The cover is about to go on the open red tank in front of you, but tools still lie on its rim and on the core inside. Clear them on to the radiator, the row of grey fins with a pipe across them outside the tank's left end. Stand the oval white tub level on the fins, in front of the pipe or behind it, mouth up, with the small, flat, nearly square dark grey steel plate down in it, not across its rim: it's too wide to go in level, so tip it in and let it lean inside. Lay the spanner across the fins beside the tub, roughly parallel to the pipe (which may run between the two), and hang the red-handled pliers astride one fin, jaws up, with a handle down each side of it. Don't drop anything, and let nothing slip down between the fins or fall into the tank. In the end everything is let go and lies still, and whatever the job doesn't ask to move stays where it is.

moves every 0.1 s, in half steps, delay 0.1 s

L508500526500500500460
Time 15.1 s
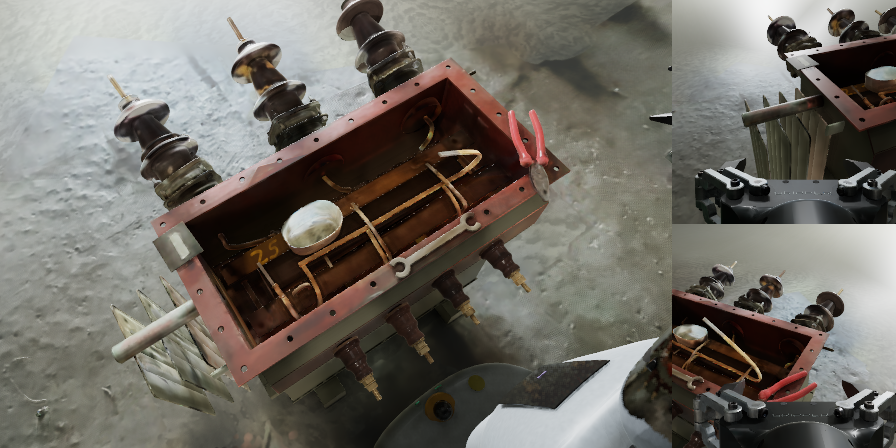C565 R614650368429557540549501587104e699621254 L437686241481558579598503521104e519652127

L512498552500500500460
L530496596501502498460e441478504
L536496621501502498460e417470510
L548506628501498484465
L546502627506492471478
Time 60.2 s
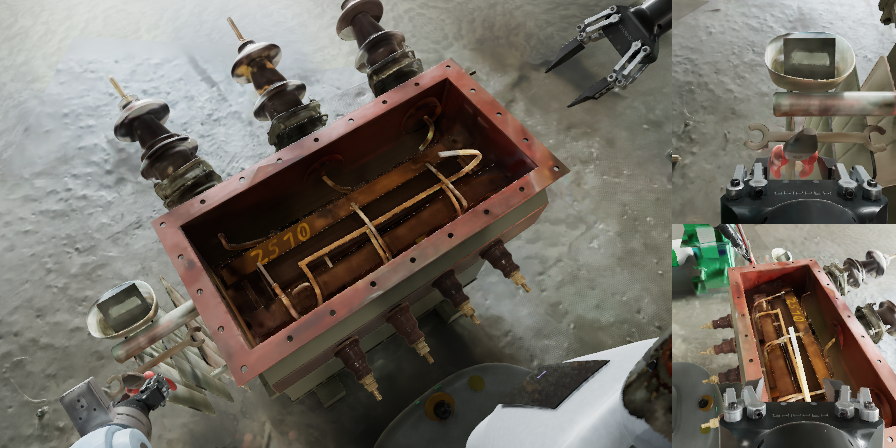C565 R578646367433571478469500595067e686619320 L415715273472587542584501555052e464583187

L499516502
L502514501
L502512501
L499510502
L499510502e493514493
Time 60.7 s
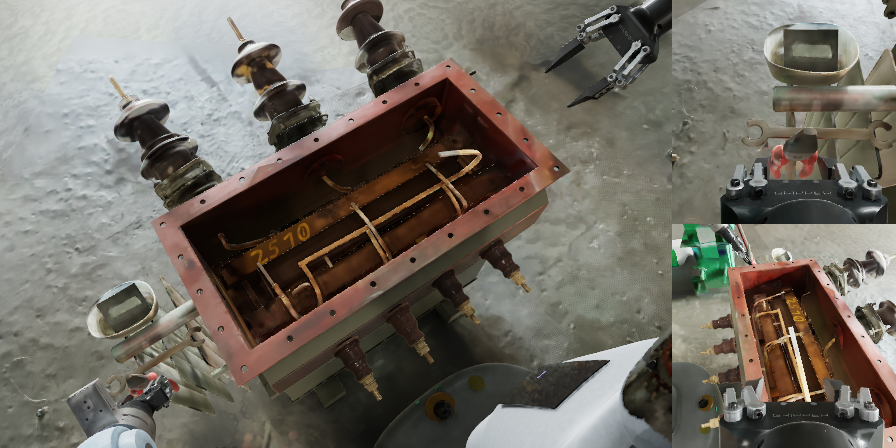C565 R578646367433571478469500595067e686619320 L415719273472587542584501555052e462585188

L499508502e494514491
L500508500
L500508500
L500508500
L500504500
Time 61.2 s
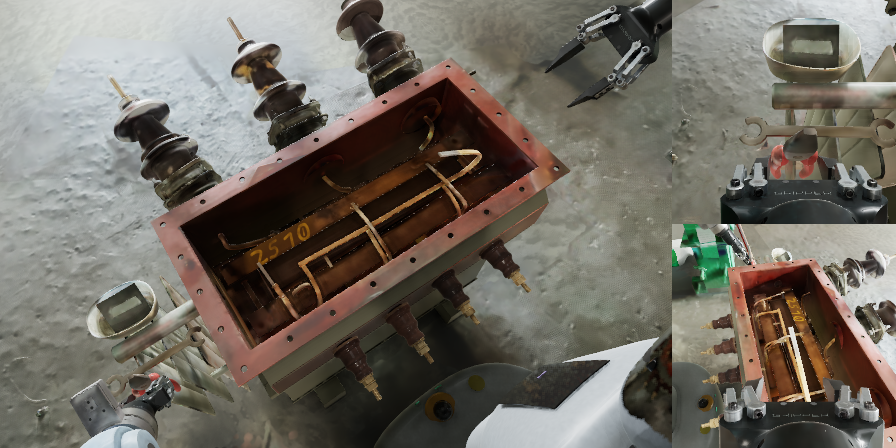C565 R578646367433571478469500595067e686619320 L415721273472586542584501555052e461587187

hold
hold
hold
L500502500500500500514
L500502500500500500507
L500502500500500500505
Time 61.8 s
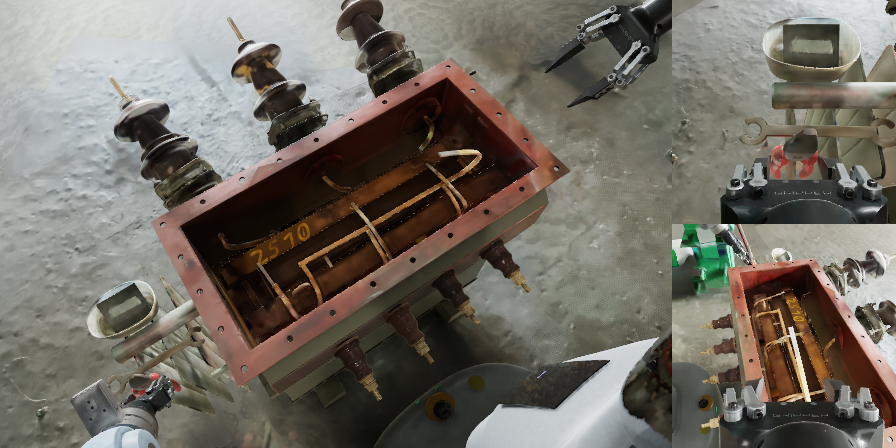C565 R578646367433571478469500595067e686619320 L415720273472586542584501555059e461587187

L504504498
hold
hold
L506490494
L507478488
L514454478499498502500
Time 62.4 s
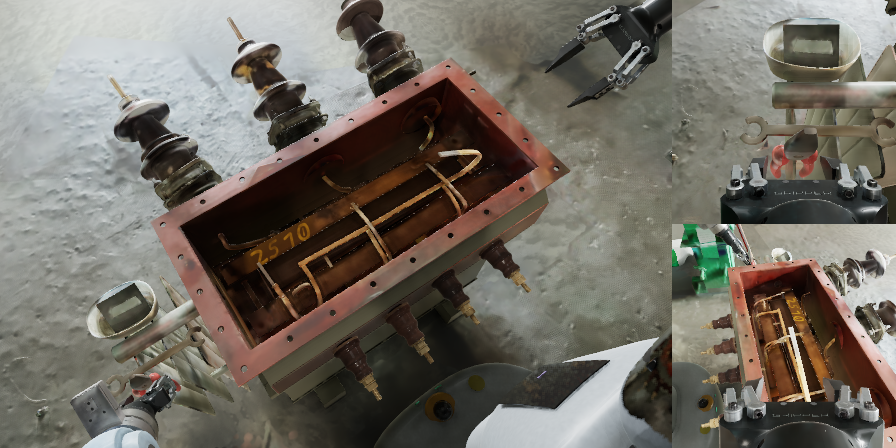C565 R578646367433571478469500595067e686619320 L416719272472586542584501555058e464584186

L518440471499496502500
L528430459497492505500
L535426444496490507500
L532422459500502500500
L521418478505512491500
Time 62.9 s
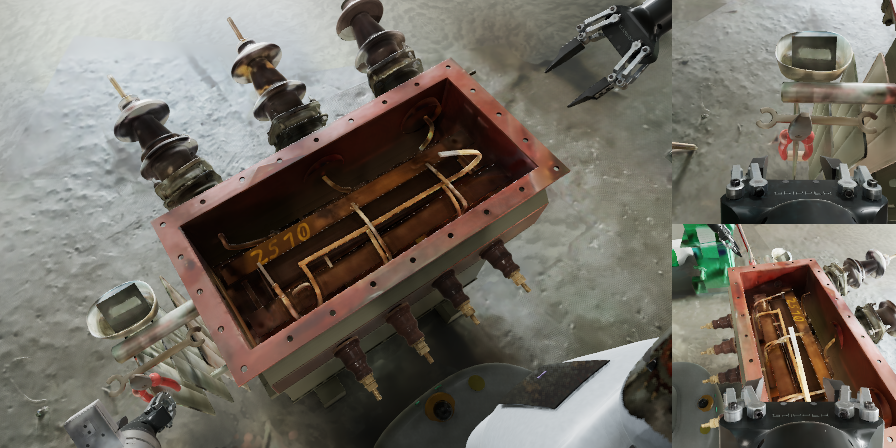C565 R578646367433571478469500595067e686619320 L423702262469587539582503557058e477573180

L494434499505508496500
L477454511
L488480512
L495492504
hold
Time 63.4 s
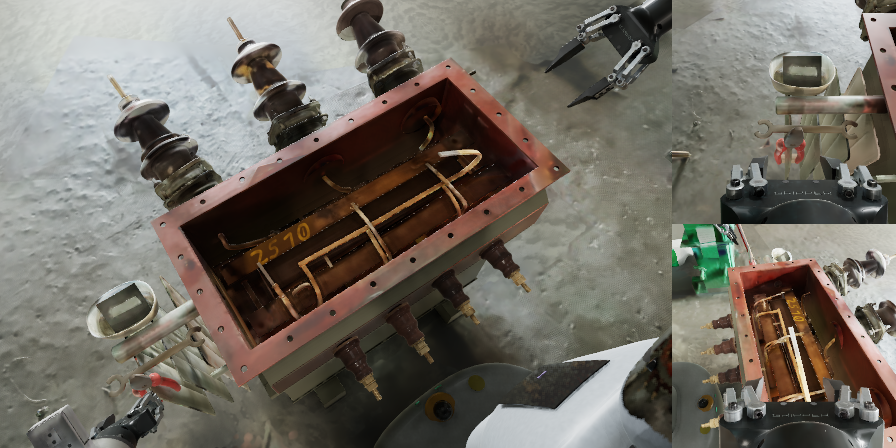C565 R578646367433571478469500595067e686619320 L421692263472586543584500554058e485569177

hold
hold
hold
hold
hold
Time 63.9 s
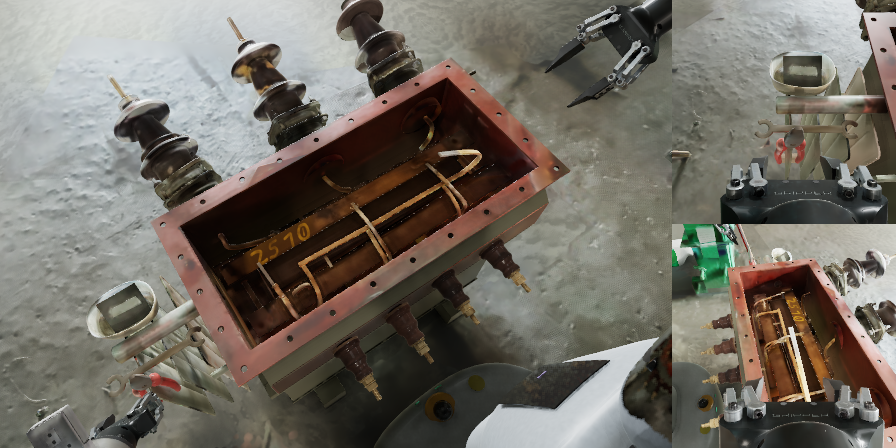C565 R578646367433571478469500595067e686619320 L421692263472586542584500554058e485569177

hold
hold
hold
hold
hold
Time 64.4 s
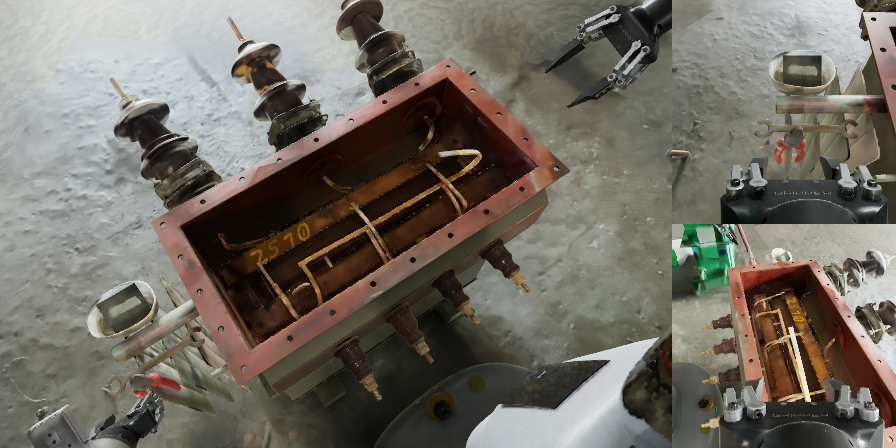C565 R578646367433571478469500595067e686619320 L421692263472586542584500554058e485568177

hold
hold
hold
hold
hold
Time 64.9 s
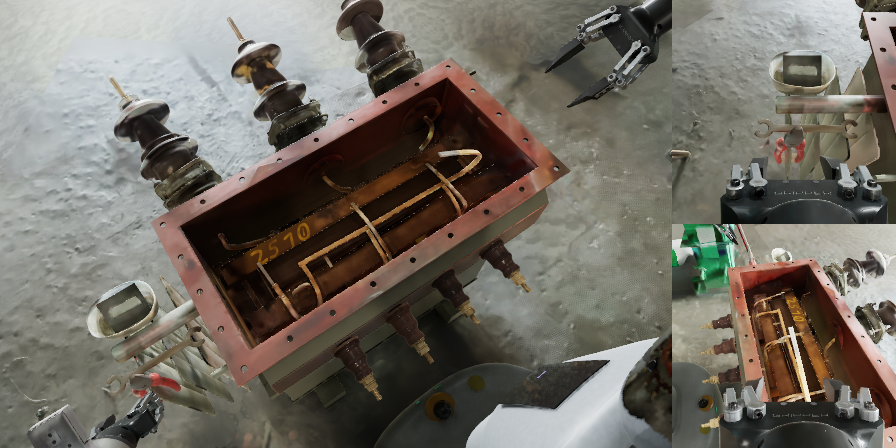C565 R578646367433571478469500595067e686619320 L421692263472586542584500554058e485568177

done
